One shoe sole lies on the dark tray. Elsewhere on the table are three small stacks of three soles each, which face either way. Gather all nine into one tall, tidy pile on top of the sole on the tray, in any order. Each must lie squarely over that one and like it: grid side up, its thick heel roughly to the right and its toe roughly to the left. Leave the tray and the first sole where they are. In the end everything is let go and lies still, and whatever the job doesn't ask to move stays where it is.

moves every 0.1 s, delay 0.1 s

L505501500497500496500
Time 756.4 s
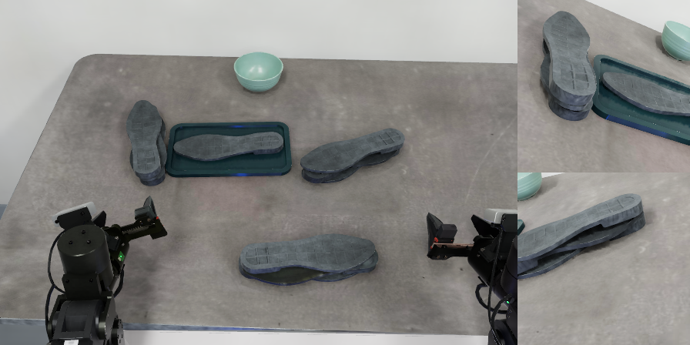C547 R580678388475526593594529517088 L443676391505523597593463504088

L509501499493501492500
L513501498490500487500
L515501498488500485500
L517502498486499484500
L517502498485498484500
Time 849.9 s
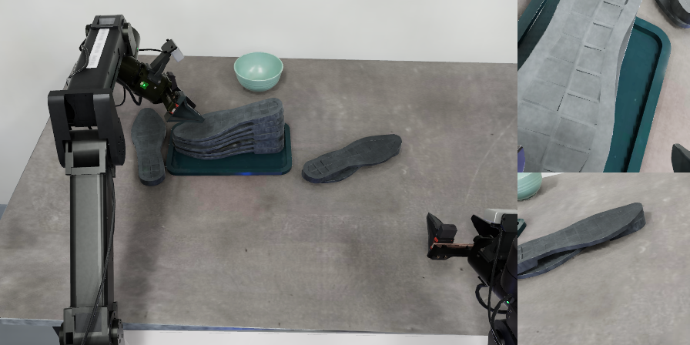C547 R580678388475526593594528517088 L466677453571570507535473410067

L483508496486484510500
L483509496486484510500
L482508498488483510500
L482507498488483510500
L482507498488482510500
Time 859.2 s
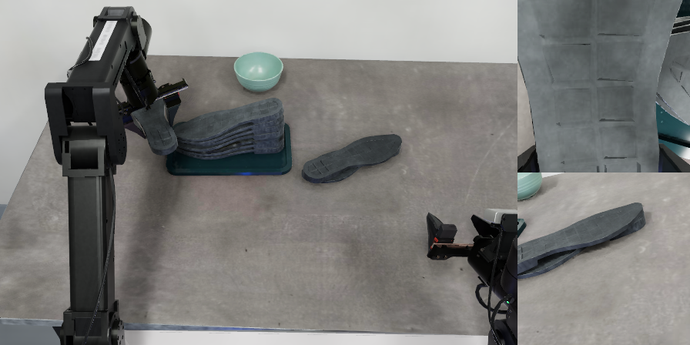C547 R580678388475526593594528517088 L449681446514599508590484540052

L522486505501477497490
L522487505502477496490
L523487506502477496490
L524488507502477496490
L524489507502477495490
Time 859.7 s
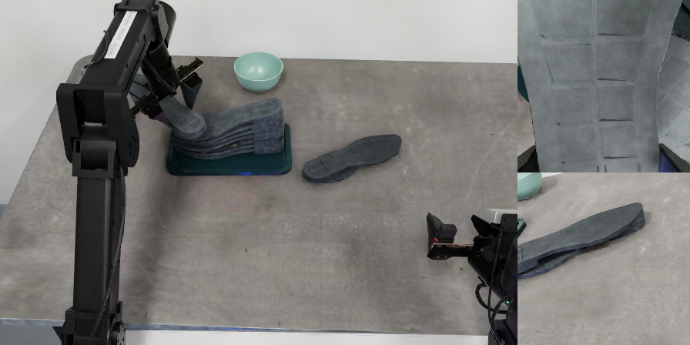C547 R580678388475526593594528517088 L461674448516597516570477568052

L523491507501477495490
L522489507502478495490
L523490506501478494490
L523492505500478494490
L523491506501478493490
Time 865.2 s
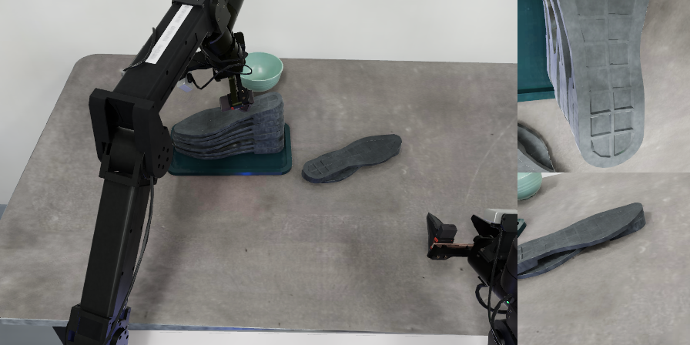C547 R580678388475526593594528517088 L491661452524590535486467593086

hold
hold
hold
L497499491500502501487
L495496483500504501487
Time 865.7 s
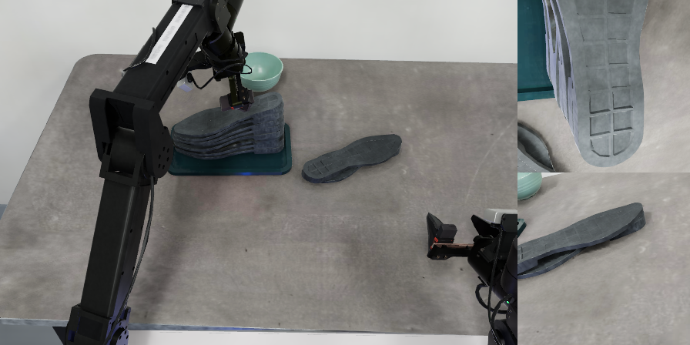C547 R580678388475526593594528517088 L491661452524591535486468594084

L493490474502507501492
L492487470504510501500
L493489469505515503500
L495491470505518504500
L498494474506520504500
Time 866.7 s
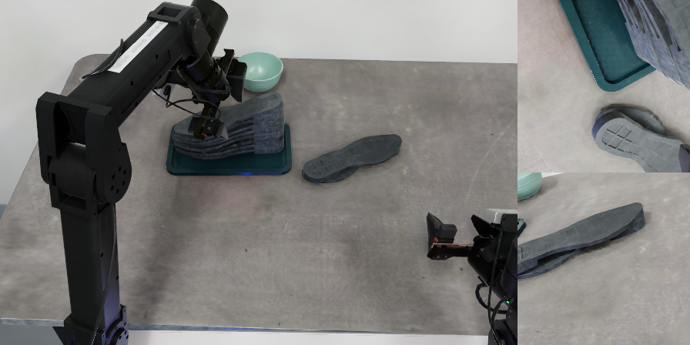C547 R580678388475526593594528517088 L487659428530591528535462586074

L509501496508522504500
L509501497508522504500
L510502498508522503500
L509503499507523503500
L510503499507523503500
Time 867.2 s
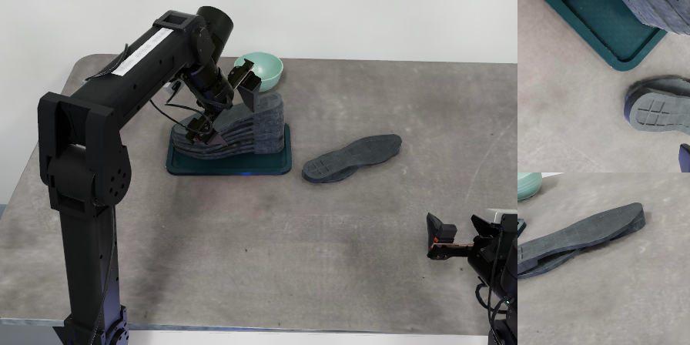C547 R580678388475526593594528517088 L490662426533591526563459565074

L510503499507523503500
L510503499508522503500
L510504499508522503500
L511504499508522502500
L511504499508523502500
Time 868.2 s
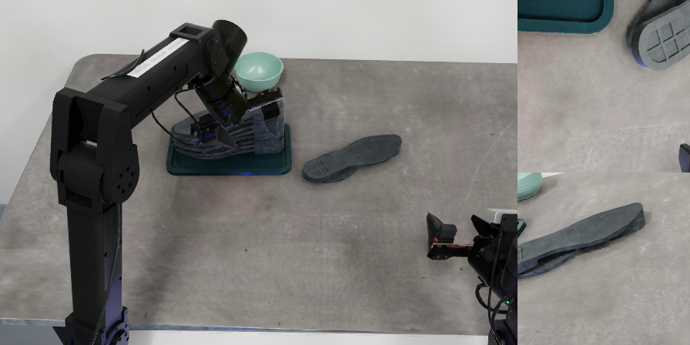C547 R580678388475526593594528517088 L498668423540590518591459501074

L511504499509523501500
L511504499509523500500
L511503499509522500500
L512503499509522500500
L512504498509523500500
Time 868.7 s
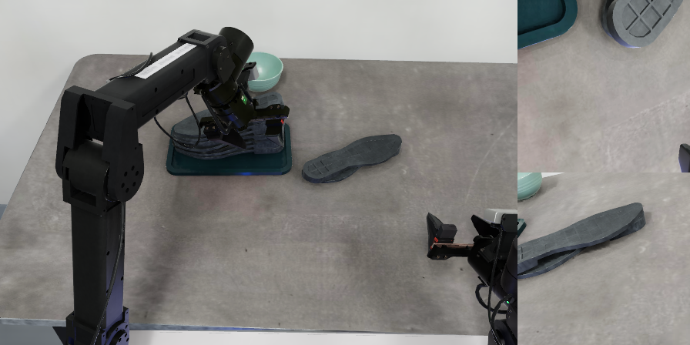C547 R580678388475526593594528517088 L501671422543589514587464465074

L512504499509523500500
L513504500509522499500
L515504503509522499500
L517504505510522498500
L520506508510522498500
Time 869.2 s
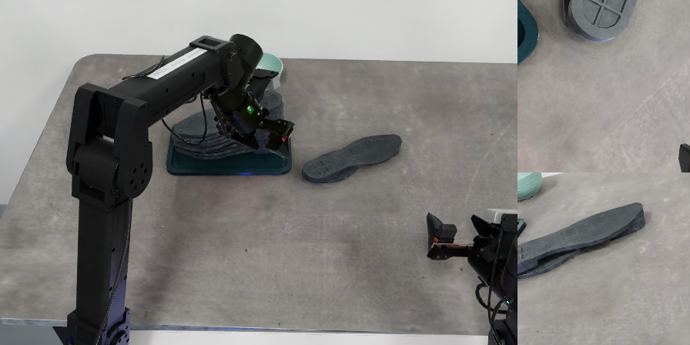C547 R580678388475526593594528517088 L505675422545589509570471435074

L522506510510522498500
L525508515510522497500
L528509519509521497500
L527510521508517498500
L524508517505513498500
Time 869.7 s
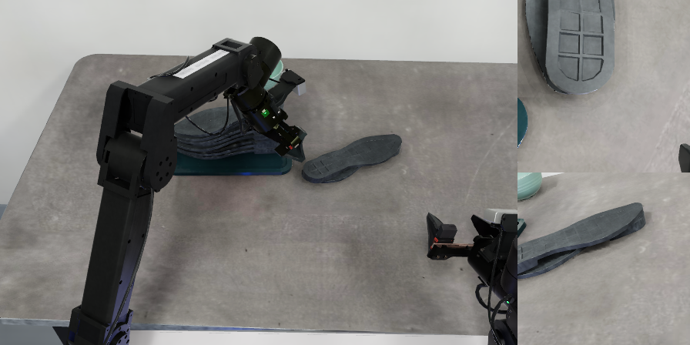C547 R580678388475526593594528517088 L515680430548587506545481413074

L519505513504510498500
L515503510502507498500
L513502508501505498500
L512502506501504498500
L510501504500503498500
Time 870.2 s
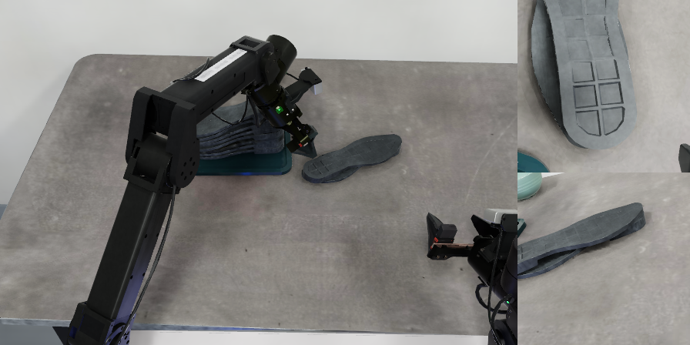C547 R580678388475526593594528517088 L522684436549587505534486407074

L509500504500502498500
L508500504
L509501503500502498500
L507501501
L507500501
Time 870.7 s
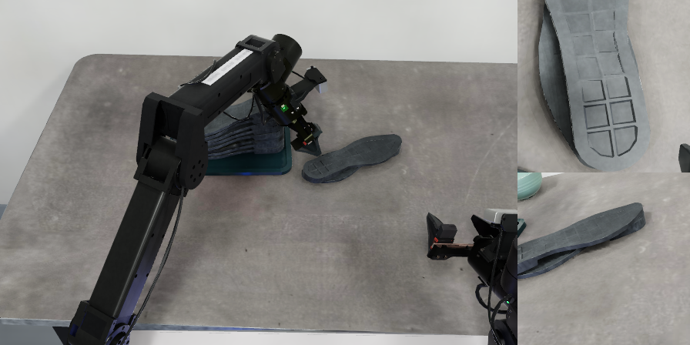C547 R580678388475526593594528517088 L524685439550587504532487406074

L507499502500502498500
L506499500
L504499499
L504498499
L504498499
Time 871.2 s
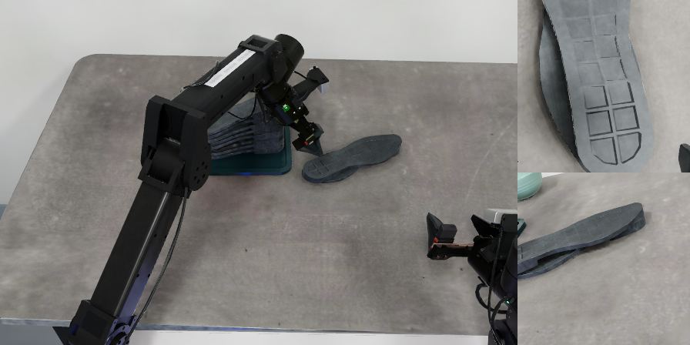C547 R580678388475526593594528517088 L525686440550587504531487406074

L504498499
L503499499
L502499499
hold
hold
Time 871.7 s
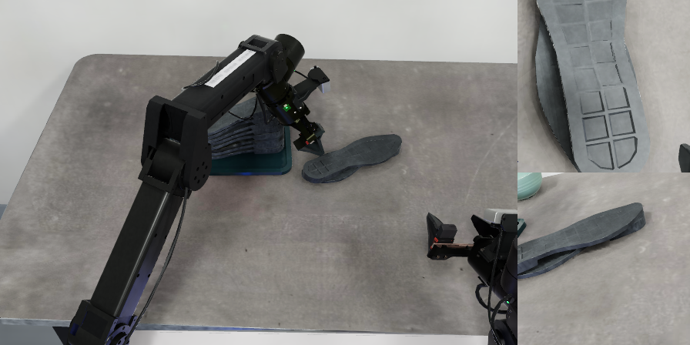C547 R580678388475526593594528517088 L526685440551586503530486406074

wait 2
L505496499
L510492497
L511507496
L509525496
L509530501
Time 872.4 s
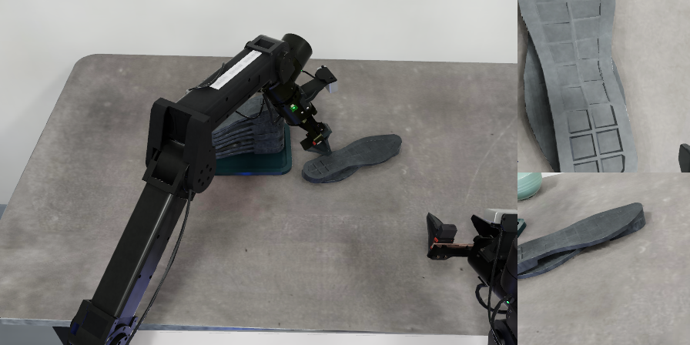C547 R580678388475526593594528517088 L530686438552586503528486405074

L510523506501500500500
L508519505
L506516504
L505512504
L505511504
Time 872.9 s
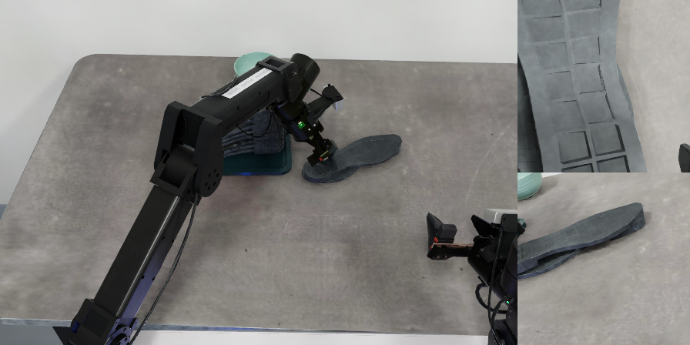C547 R580678388475526593594528517088 L534696439552586502528485405074

L503509503
L503508503
L503508503
L502509503
L501507503
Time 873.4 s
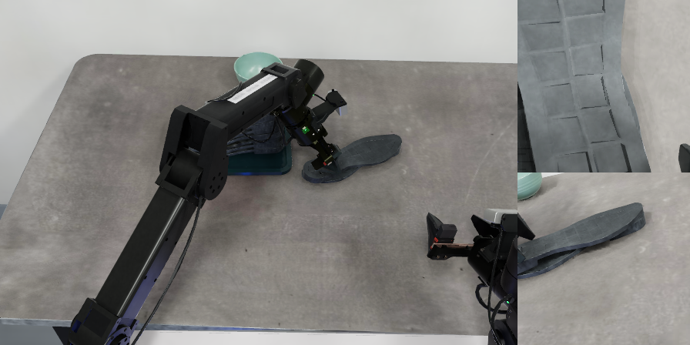C547 R580678388475526593594528517088 L536699439552585502527485405074

L501506503
L500504503
L500503502
L499502502
L499502502
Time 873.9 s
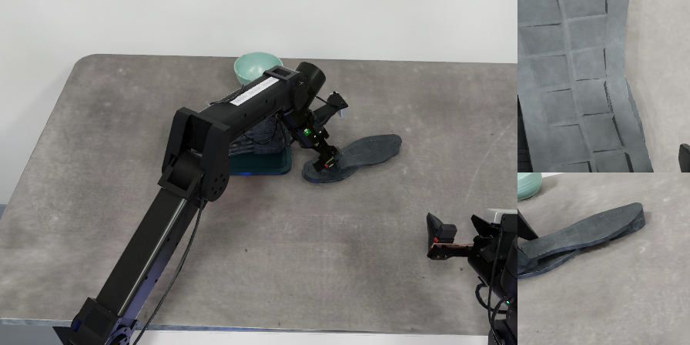C547 R580678388475526593594528517088 L537701440552585502527485405074

L499502502
L498503501
L498502500
L499502500
hold
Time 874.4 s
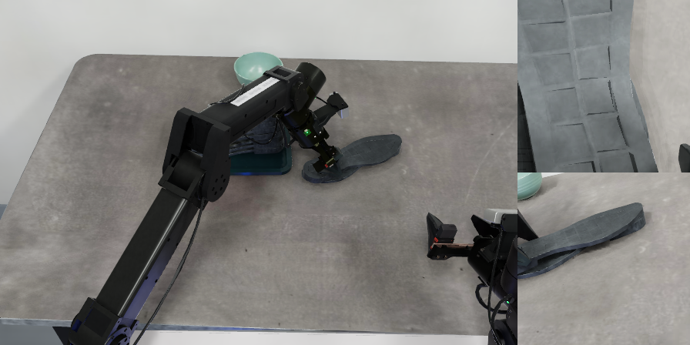C547 R580678388475526593594528517088 L537701440551586503528486405074

hold
L500500500500500501460
L500500500500500500460
L500500499500500500460
L500500499500500500460
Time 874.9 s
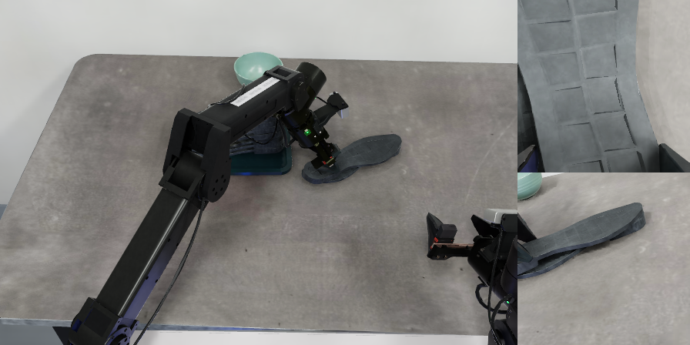C547 R580678388475526593594528517088 L536701440551586503529487405054

L500500499500500500460
L500500499500500500460
L499492498
L497484496
L495468493
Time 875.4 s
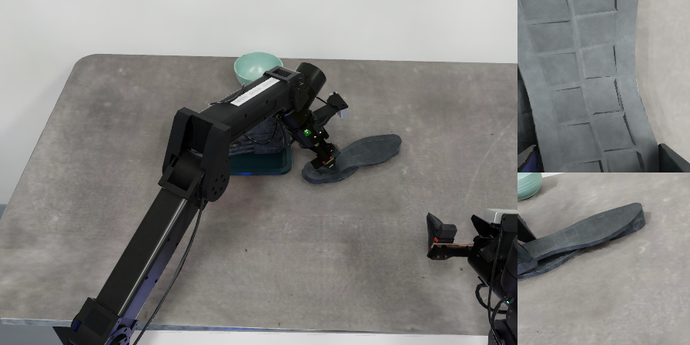C547 R580678388475526593594528517088 L536701440550586502529486405054

L495454494
L498464497
L500482500
L501496501
L501498501
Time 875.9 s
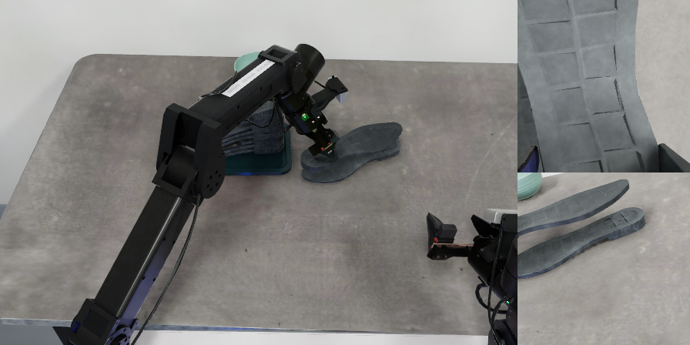C547 R580678388475526593594528517088 L534689437550587502529486405054

L502497502
L502496503
L502495503
L502496502
hold
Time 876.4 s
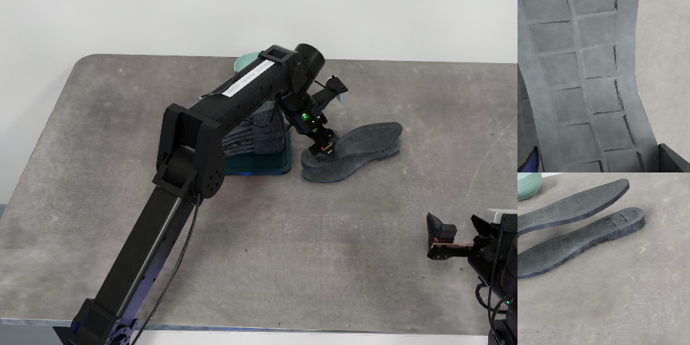C547 R580678388475526593594528517088 L534689438550586503529486405054

hold
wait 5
L498491498
L495483496500498500490
L492472492
L491466490500497500490
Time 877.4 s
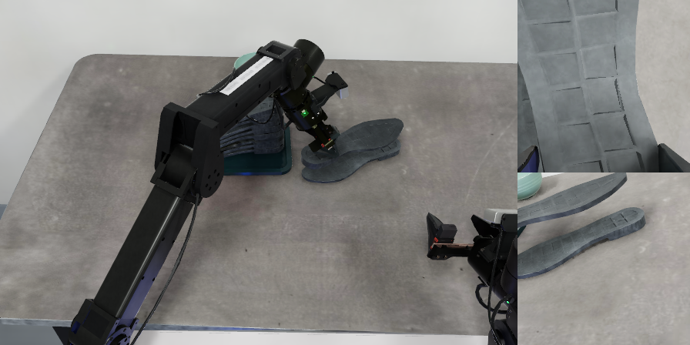C547 R580678388475526593594528517088 L534685437551586504529486405054

L489465488499497501490
L487467487499496501490
L486469486499496502490
L485469487499495502490
L483470487499493502490
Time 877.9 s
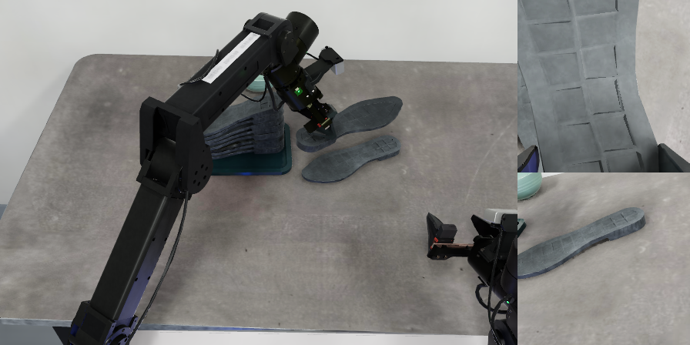C547 R580678388475526593594528517088 L530668431552585506534486407054

L482470486498491503490
L481471487497487503490
L478474488496483504490
L479481493495480504490
L481488497494478504490
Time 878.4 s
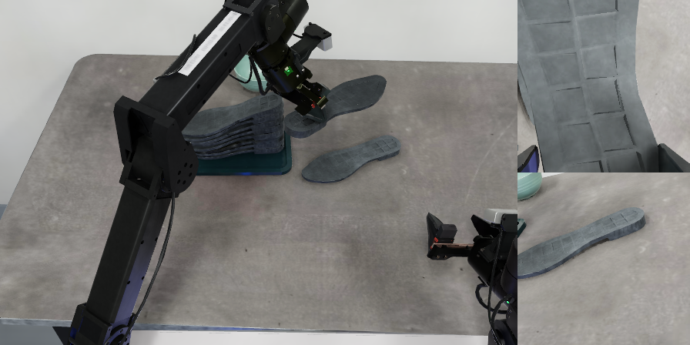C547 R580678388475526593594528517088 L522653426549587512550483415053

L483496501494477504490
L484498504494477504490
L486501508495476503490
L487506509495476503490
L488509512496476504490
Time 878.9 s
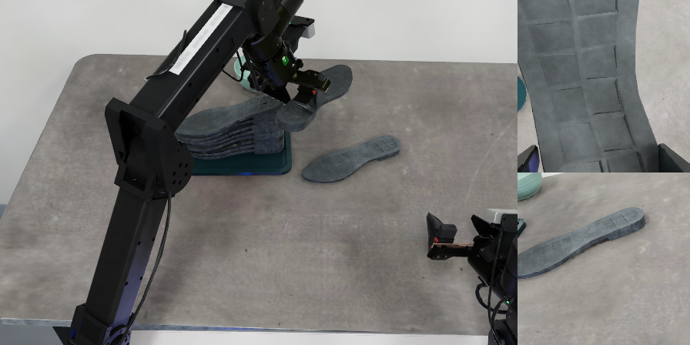C547 R580678388475526593594528517088 L517651426541590518576478439053

L490507513498476503490
L490508514498476502490
L489510514497476502490
L489509514498476502490
L489510514498476503490
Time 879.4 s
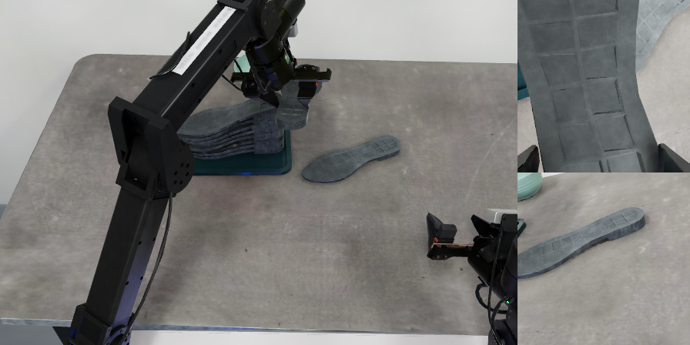C547 R580678388475526593594528517088 L514654430532591525592476470053

L488509515499475502490
L488509514500475502490
L488508514500475502490
L488508514501475502490
L487509513501475501490
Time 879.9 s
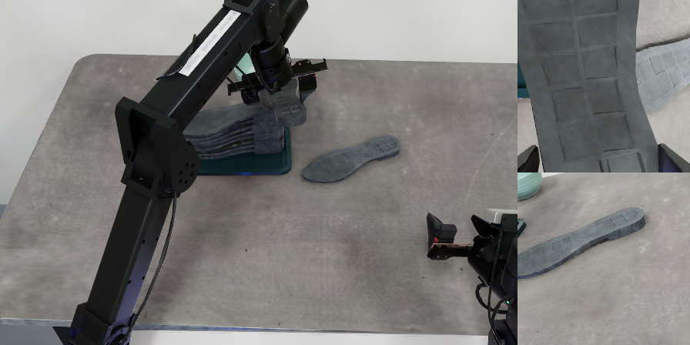C547 R580678388475526593594528517088 L511656435523592531597475502053

L486508513502475501490
L486505514503476500490
L486504514503475501490
L486504514503475501490
L484506513503475501490
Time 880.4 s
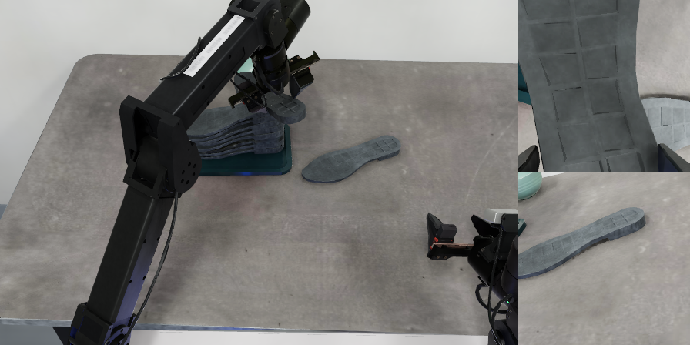C547 R580678388475526593594528517088 L508660441513591538587471539053

L484507511503475501490
L485506512504475500460
L485507511504476500474
L485508510504476500490
L500500500500500500500
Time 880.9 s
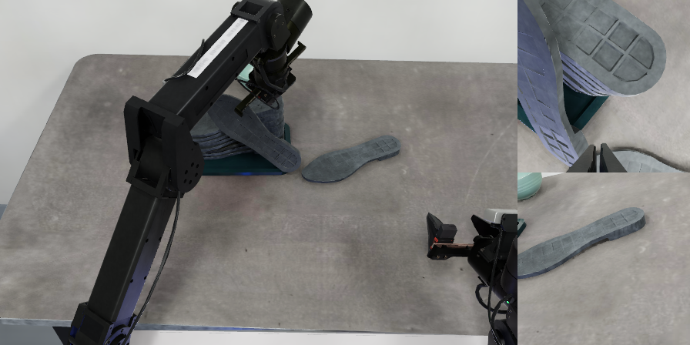C547 R580678388475526593594528517088 L505661445503589545567465566000

L500500500500500500500
L498501500
L493502501501496503500
L493502501501498504500
L493502501501498504500
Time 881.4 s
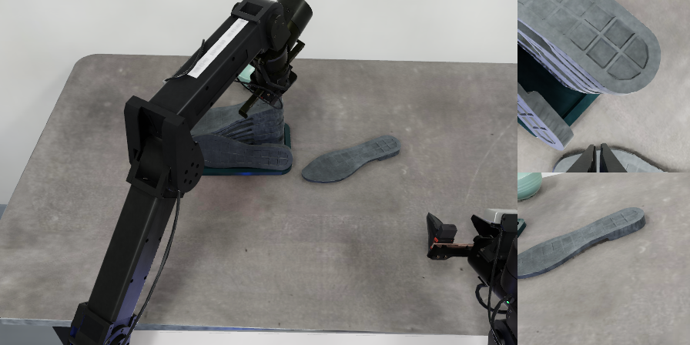C547 R580678388475526593594528517088 L506661446505589545564462567000

L492501501501498504500
L492501501500498504500
L494501500500499503500
L497503499
L498503500
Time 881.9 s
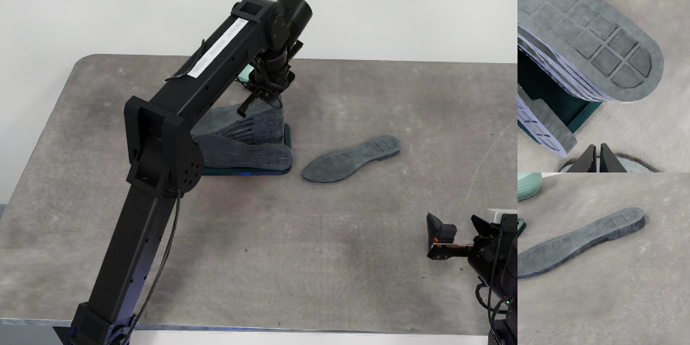C547 R580678388475526593594528517088 L505661446502589545564464568000

L499498501
hold
hold
hold
R493501506498496497460 L492501495501503502540
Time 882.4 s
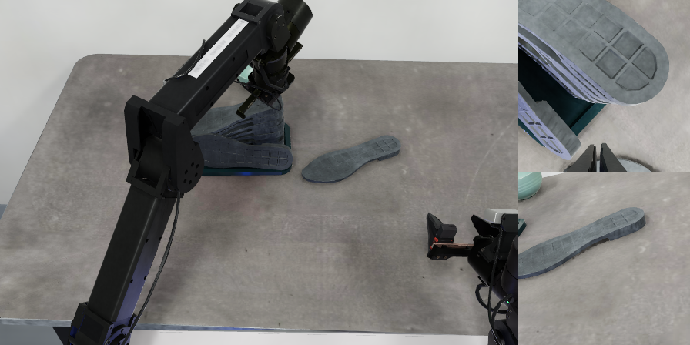C547 R580678388475526593594528517088 L504661446502589546564464568000

R487501513497492495460 L484501491501506503540
R479497520497488492466 L476499489503510504540
R474493524498485490485 L472500487504512504540
R472494526497483490495 L471501485505513505540
R472496526497483490500 L473501486505514505529
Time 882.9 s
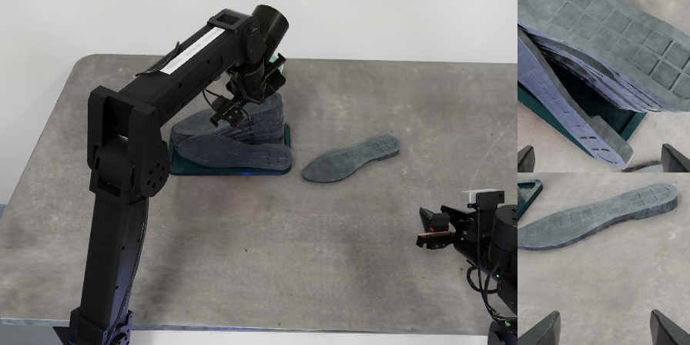C547 R572681395465539585593520529041 L493663439501588547574468560066

R472498525497482491500 L473501486505514505513
R472500524497482491500 L472501485504514505500
R472501523497481492500 L472500485505514506500
R472503522496481492500 L472500485505514507500
R472504521495481493500 L473501485505514507500
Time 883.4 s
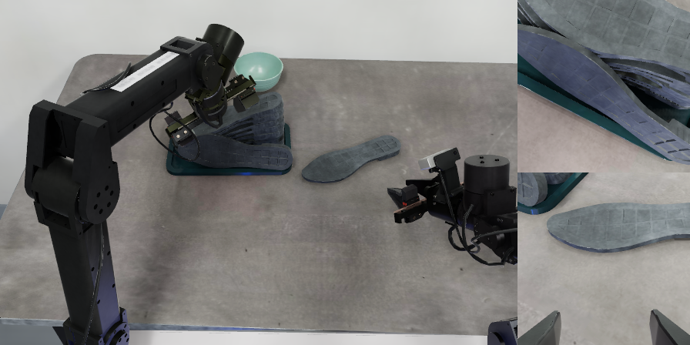C547 R559680407449550570584510553041 L477664430501585552587473542086

R472506520495481494500 L472501484505514507500
R473506519495481494500 L473501484505514507500
R473506519495481495500 L472500484505514508500
R473507519496481496500 L472500485505513508500
R472508518495481496500 L472500485505513509500
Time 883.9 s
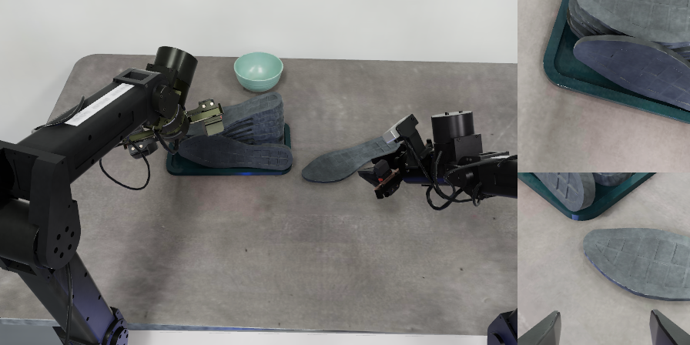C547 R547680419437559551566506575041 L462666421500582557596484523086

R472507517495480497500 L473501485505514509500
R473507517495480498500 L473501484505514509500
R473509516495481499500 L476500486505512508500
R473510516495481499500 L481498489505511507500
R473510515495481500500 L487498493504509505500
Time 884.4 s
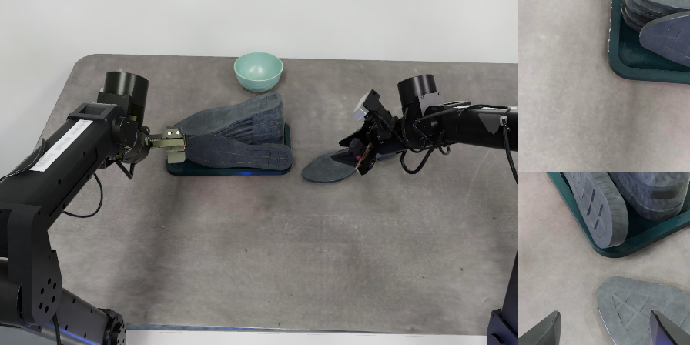C547 R534681431428563529543507590041 L446667413497579562600498507086

R474510515495482501500 L492498496503508504500
R476512513495483502500 L497499498502506502500
R479513510495485502500 L499498499502504501500
R483513506495488502500 L501498500502503500500
R486512503495490502500 L502498501
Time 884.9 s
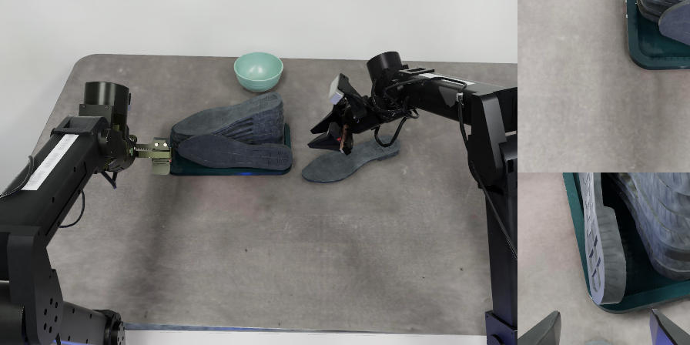C547 R523684441423563509519510598041 L442667411497577564600505499086

R489511502496492502500 L503498501
R491512500496494501500 L504498502
R492511499496495501500 L504497502
R494511499496496501500 L504497502
R495512498496496502500 L503498501
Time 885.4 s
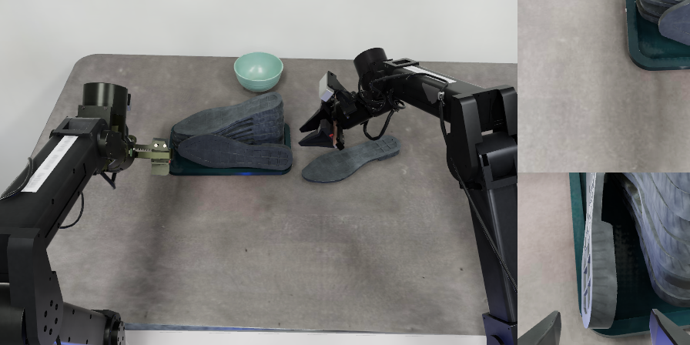C547 R519686444421562501510511599041 L442667411497577564600505498086

R495514498496497501500 L502498501
R496513497496497501500
R497512497496498501500
R498510496496499501500
R498508496496499501500
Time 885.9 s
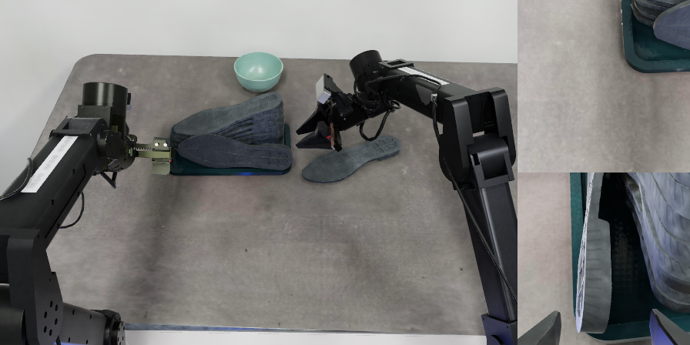C547 R518688445421562498507511599041 L442667411498576565600504498086

R498507496496499501500
R498507496496499501500
R499508495496499501500
R499508495496499501500
R499506496
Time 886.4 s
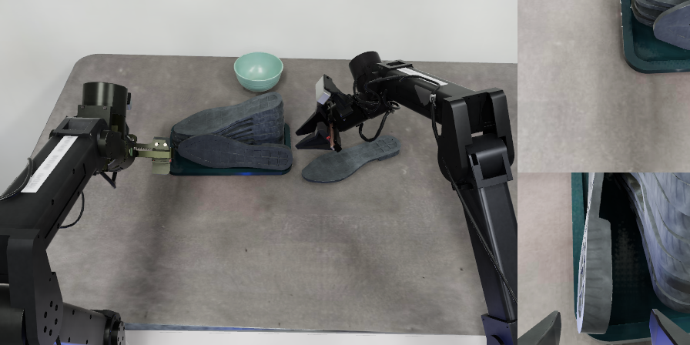C547 R518689445421561497506513599041 L442667411498576565600504498086

R500503498
hold
hold
hold
hold
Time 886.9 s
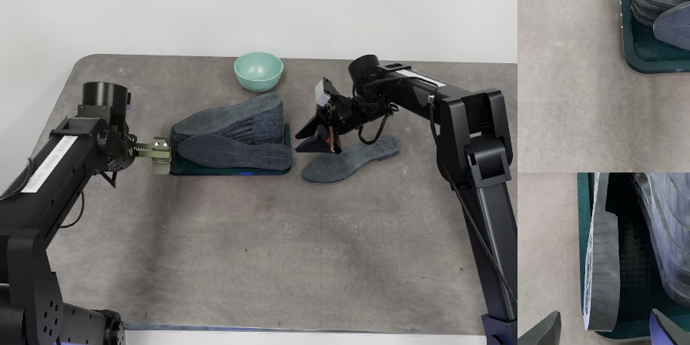C547 R518690444421561495506515599041 L442667411498576565600504498086

R494505499
R487511498500501501500
R482515498
R480515498
R484512501
R488511502
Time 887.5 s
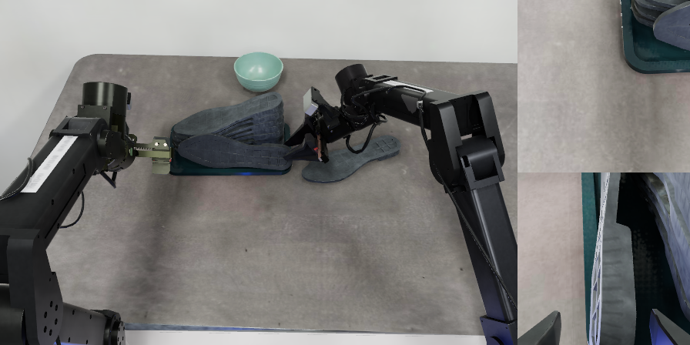C547 R511695442420559495505515599041 L442667411498576565600504498086

R493509503
R494506503
R497504502500501499460
R499503503500501499460
R501501503500501499474
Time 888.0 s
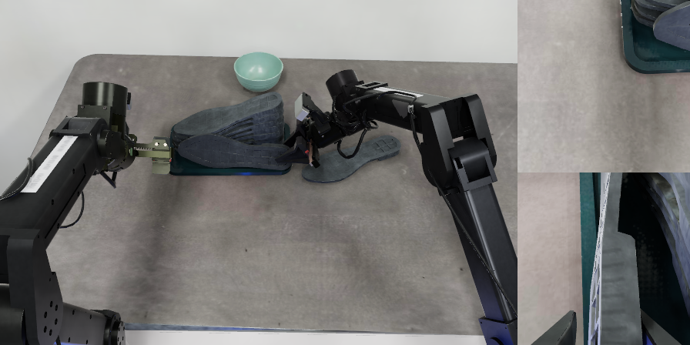C547 R507698442420559495505516599020 L442667411498576565600504498086

R501501502500501499488
R501501501500501499489
R501501501500501499489
R501501501
R501495501
R501489500
R501475494
R500462489
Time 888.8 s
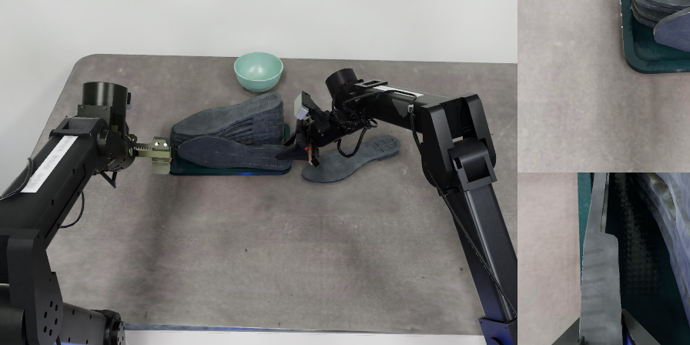C547 R508697442421561495507517598012 L442667411498576565600504498086

R497467491
R497482495501499503490
R497495496
R498495498
R497492500501499502490
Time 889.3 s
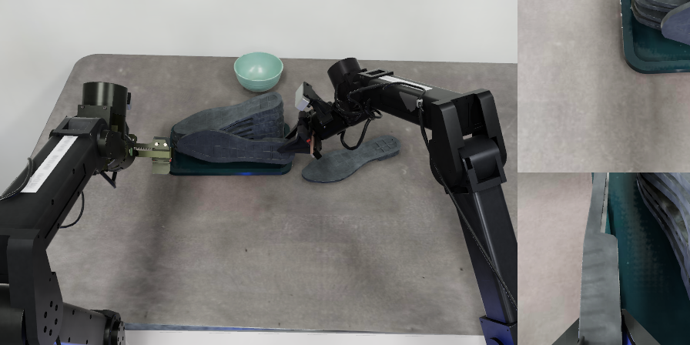C547 R508690439421562496508517598012 L442667411498576565600504498086

R497491500
R497492500
R498495499
R498496498
R499497499
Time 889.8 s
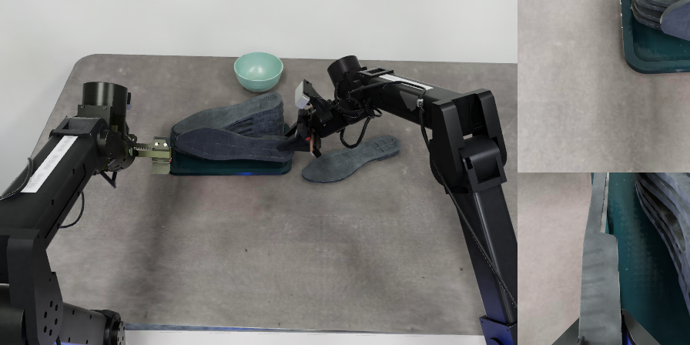C547 R508688440421561496507516598012 L442667411498576565600504498086

R499498499
hold
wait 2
R500500491
R499501482
R498501475498500501490
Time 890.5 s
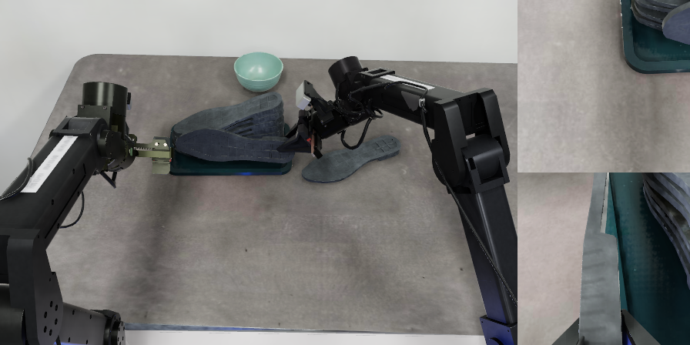C547 R508688437420560495507517598012 L442667411498576565600504498086

R496501470497501501490
R496502467494501502490
R496501468493501502490
R496502469490501502490
R495503467487501502490
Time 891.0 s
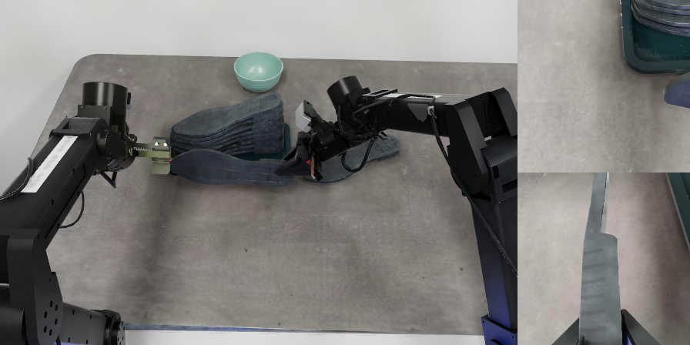C547 R507688423420559490506524597012 L442667411498576565600504498086

R494504466484501502490
R494505466482501501490
R494506469482502501490
R495507473484502501490
R496506480487501501490
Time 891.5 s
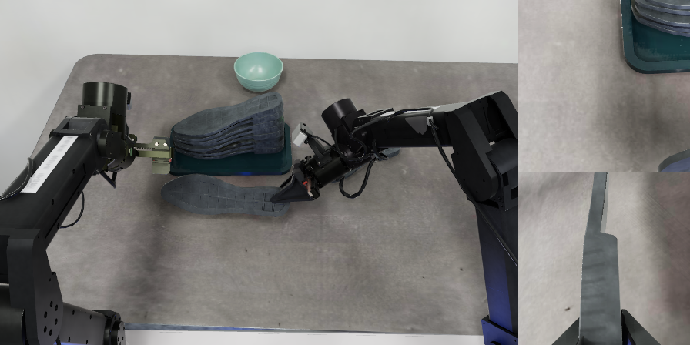C547 R504691405418552476506550587012 L442667411498576565600504498086

R497507486491501500490
R498509490493501500490
R498511492495500500490
R498510494496500500490
R499510496
